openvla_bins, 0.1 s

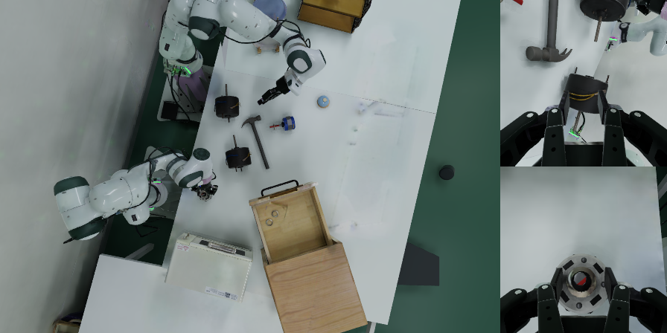R -232 140 1480, -10 56 82, -98 -19 1, 49. L 56 -312 1425, -73 44 51, -45 25 -86, 39. Camera 1554, 0 -5 -100

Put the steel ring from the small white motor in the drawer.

128 129 127 127 128 128 24 128 128 128 128 128 128 116
